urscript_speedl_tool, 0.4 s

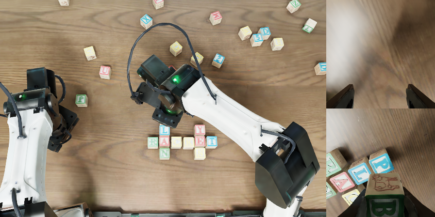R 35 800 258, -7 99 8, 41 -4 91, 30. L -243 788 191, -7 100 1, 46 2 89, 50. Camera 900, 3 95 32, 100 -3 0

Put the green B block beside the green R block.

speedl(in_tool([0.061, -0.112, 0.008, 0.03, 0.02, -0.47]), a=5) # right
rq_move(221) # right
speedl(in_tool([-0.001, 0.001, 0.001, 0.01, -0.01, 0.02]), a=5) # left
rq_move(128) # left
